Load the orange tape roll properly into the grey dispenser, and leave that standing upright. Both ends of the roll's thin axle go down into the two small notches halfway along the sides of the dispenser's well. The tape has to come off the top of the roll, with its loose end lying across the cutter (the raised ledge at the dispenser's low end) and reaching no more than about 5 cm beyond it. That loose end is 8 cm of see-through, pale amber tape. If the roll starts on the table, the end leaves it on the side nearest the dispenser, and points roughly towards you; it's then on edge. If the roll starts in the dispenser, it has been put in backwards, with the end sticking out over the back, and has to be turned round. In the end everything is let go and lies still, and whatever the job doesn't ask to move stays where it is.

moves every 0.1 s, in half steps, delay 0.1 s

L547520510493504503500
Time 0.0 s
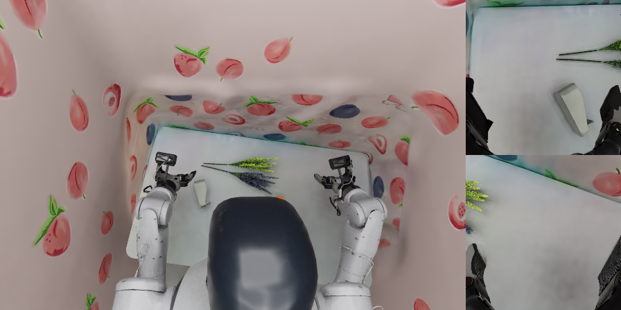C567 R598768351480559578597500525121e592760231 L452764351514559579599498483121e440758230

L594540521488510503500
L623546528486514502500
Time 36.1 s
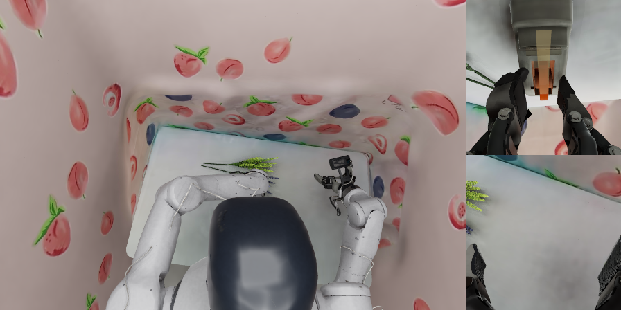C567 R598768351480559578597500525121e592760231 L499806337463592514462499408029e465700305

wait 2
L501488498500500500505
L503476500500500500505
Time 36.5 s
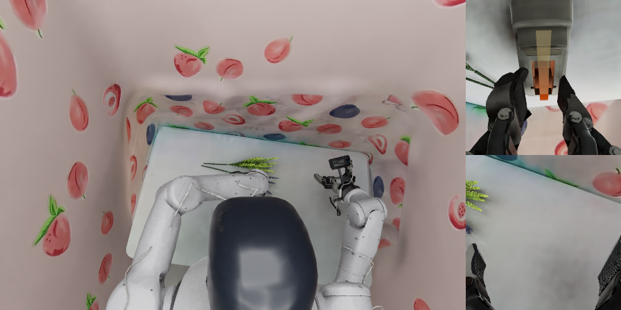C567 R598768351480559578597500525121e592760231 L499806337462592514462499408030e465700305

L506450502
L506432502
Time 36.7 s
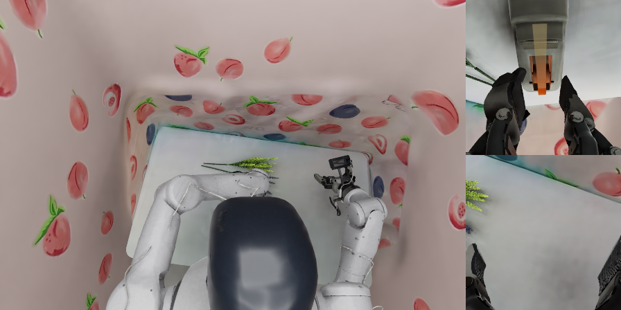C567 R598768351480559578597500525121e592760231 L500803336462592514462498408034e464698305

L509420501
L509418501
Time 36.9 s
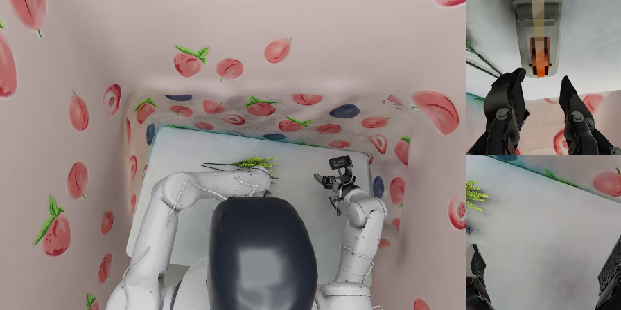C567 R598768351480559578597500525121e592760231 L500796336462592514462498408034e463694306

L505448504e504450501
L502482504e508472499
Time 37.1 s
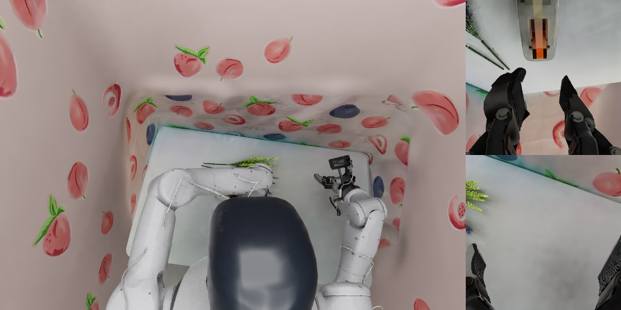C567 R598768351480559578597500525121e592760231 L501789336463592513462498407034e462689307

L496496505
hold
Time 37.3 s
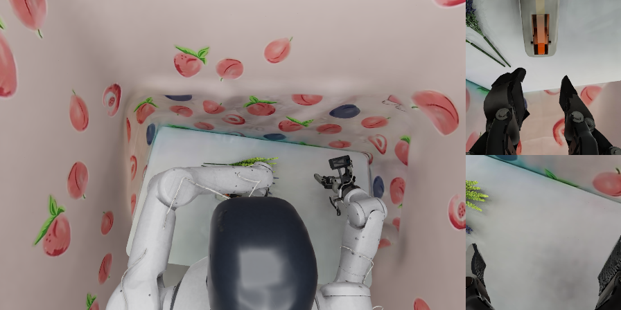C567 R598768351480559578597500525121e592760231 L501787336463592514462499407034e463686307

hold
hold
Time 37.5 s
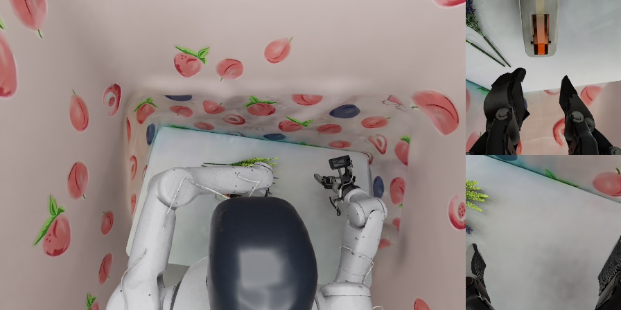C567 R598768351480559578597500525121e592760231 L501787336463592514462499407034e463686307

hold
hold
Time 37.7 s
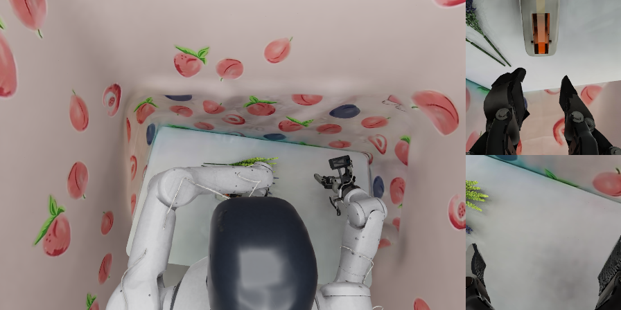C567 R598768351480559578597500525121e592760231 L501787336463592514462499408034e463686307

hold
hold
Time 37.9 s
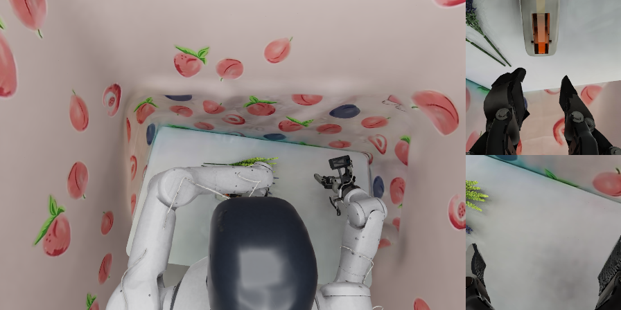C567 R598768351480559578597500525121e592760231 L501787336463592514462499408034e463686307

hold
hold
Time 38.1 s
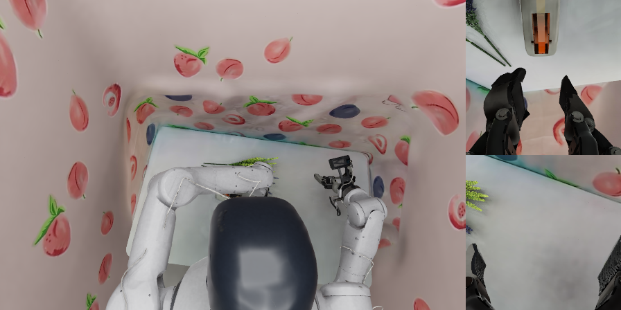C567 R598768351480559578597500525121e592760231 L501787336463592514462499408034e463686307

hold
hold
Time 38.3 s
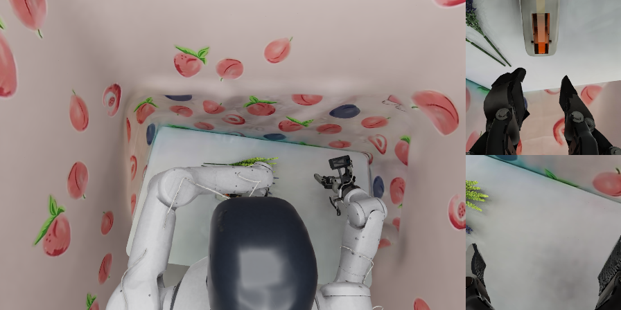C567 R598768351480559578597500525121e592760231 L501787336463592514462499408034e463686307

hold
hold
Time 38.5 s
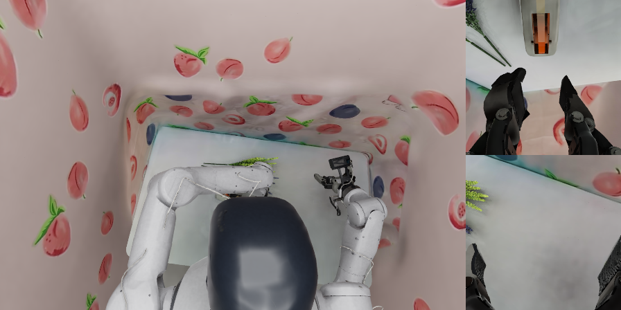C567 R598768351480559578597500525121e592760231 L501787336463592514462499408034e463686307

done
